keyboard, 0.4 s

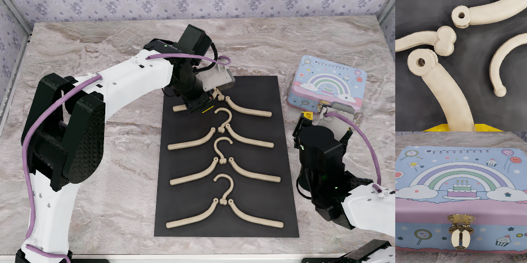R 274 599 319, 37 32 87, 92 -2 -38, 53. L 4 663 416, 35 92 16, 38 1 -92, 11. Camera 704, -2 90 44, 100 2 0

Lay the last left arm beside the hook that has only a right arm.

L> a1 f15 s3 k3 q4 x11
